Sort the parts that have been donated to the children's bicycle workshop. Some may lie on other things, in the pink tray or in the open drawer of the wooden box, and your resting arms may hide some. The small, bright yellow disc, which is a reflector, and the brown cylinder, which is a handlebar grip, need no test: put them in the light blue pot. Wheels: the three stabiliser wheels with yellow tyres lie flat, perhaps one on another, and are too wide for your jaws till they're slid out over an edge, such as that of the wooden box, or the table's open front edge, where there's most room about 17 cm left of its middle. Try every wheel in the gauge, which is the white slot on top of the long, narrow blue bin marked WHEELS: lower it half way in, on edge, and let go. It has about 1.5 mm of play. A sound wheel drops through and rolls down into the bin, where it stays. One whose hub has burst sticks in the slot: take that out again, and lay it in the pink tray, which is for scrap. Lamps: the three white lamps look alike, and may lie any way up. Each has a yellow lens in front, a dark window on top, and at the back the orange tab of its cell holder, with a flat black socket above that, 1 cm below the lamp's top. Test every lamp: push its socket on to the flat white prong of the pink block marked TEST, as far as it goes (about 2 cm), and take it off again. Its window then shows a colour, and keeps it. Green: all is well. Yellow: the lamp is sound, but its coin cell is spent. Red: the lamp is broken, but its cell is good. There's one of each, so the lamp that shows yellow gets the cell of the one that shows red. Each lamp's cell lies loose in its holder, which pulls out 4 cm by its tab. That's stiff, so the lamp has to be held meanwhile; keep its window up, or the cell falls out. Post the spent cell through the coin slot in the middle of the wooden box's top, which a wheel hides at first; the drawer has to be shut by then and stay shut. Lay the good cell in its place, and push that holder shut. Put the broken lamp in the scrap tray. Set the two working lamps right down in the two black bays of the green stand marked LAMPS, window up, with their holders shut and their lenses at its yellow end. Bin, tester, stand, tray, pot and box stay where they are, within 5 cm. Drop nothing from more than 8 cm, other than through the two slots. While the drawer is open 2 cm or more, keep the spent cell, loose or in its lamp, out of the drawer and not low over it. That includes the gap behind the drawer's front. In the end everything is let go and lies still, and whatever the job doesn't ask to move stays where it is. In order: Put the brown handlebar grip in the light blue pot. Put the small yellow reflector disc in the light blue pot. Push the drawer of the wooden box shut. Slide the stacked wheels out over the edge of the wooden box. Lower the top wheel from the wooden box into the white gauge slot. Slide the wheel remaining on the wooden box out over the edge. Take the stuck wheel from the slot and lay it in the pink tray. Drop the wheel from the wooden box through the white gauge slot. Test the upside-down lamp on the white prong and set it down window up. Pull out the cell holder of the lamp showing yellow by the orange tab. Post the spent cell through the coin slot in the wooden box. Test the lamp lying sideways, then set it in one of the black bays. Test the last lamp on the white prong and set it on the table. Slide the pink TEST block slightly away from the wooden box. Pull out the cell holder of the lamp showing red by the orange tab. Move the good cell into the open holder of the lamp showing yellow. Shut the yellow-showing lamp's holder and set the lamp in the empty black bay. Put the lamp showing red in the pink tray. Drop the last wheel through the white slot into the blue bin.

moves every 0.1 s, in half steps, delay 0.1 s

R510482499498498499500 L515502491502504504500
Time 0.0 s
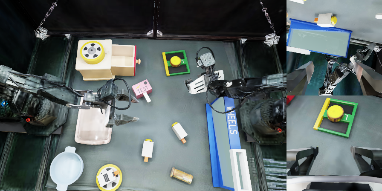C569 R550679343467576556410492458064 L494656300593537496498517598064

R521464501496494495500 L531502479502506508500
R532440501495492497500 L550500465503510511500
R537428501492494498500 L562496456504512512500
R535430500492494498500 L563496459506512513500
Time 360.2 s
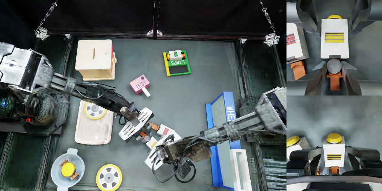C569 R511691271486598512570502571039 L502692280537586466430501428023

L489502507
L489504507
L489502507
L489502507
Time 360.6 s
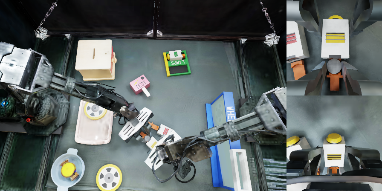C569 R511691271486598512570502571039 L502692280538586465432501427023

L489502507
L489502507
L489502507
L491502506
L494502506
L498502503
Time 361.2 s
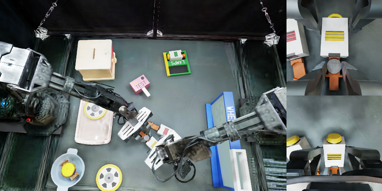C569 R511691271486598512570502571039 L501692281538586466432501427023

L496504502
L496504502
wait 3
L499502502499500502514
L499502502499500502511
L495484504500500500508
L497464505
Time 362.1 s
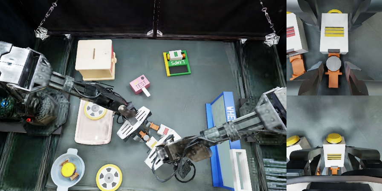C569 R511691271486598512570502571039 L500693282537586466432500427032

L495426509
L490402513
L475426525499502497492
L465460535499502497492
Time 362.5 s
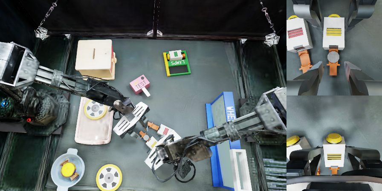C569 R511691271486598512570502571039 L497683284536587466432500427031

L472506530499500497477
L486526519499498497481
L497528505499498497491
L496530502498498499494
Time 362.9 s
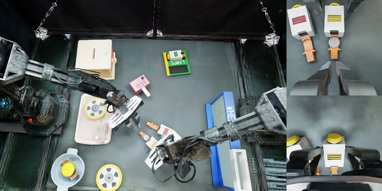C569 R511691271486598512570502571039 L492683290537586466431501428005

L495530504499498502495
L497528505
L500524504
L501520503
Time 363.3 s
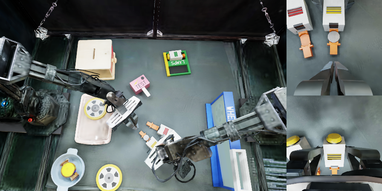C569 R511691271486598512570502571039 L490688291537586466431501428000

L503520499
L505520496
L505522496
L505518496
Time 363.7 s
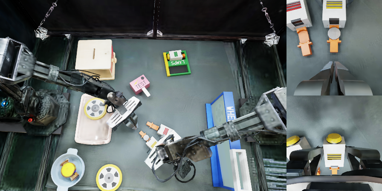C569 R511691271486598512570502571039 L490690291537586466431501428000

L505512496
L505508496
L505506496
L505506496
